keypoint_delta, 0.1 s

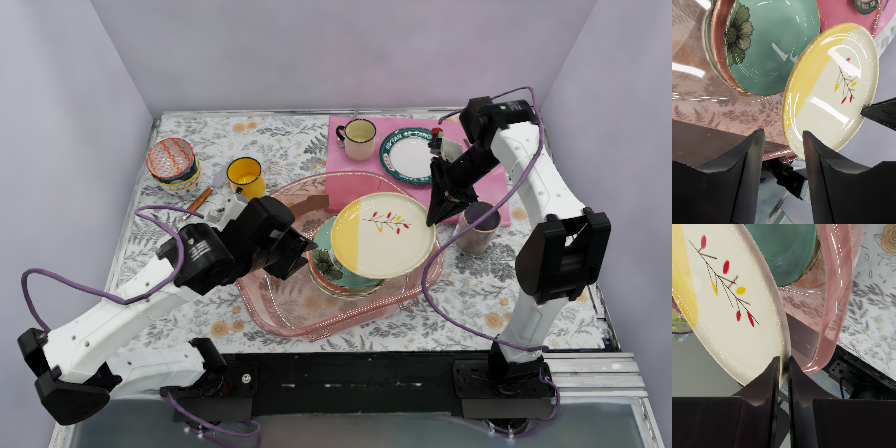R 177 748 458, -55 82 -11, 81 57 13, 4. L -72 709 366, 29 76 58, 55 -63 55, 31. Camera 958, -2 86 51, 100 2 0

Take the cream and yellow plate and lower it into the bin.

R481508519480483516470482518 L500500500502497502498503498
